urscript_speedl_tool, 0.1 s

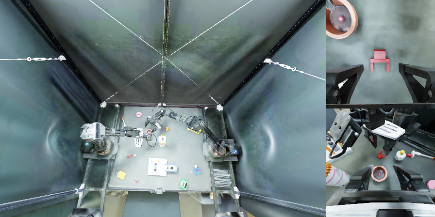R -97 1173 350, -64 46 -62, -69 0 72, 63. L -173 1207 266, -1 100 0, -1 0 -100, 63. Camera 1252, 3 90 43, 100 -3 0

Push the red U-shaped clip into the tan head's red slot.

speedl(in_tool([0.000, 0.000, 0.000, 0.00, 0.00, 0.00]), a=5) # right
rq_move(0) # right
speedl(in_tool([0.000, 0.000, 0.033, 0.00, 0.00, 0.00]), a=5) # left
rq_move(0) # left
